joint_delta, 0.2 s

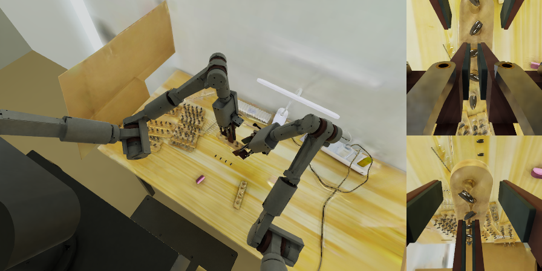R joints 137 -101 -87 -86 22 126 115, 484 -86 141, 4 47 -88, -99 10 0, 54. L joints -131 -114 133 -85 -27 116 33, 490 -45 163, -2 -26 -96, -99 11 -1, 7. Camera 78 -165 853, 45 27 -85, 51 -86 0

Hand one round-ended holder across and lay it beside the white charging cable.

R498502498503504495499501 L500500500500500500500493
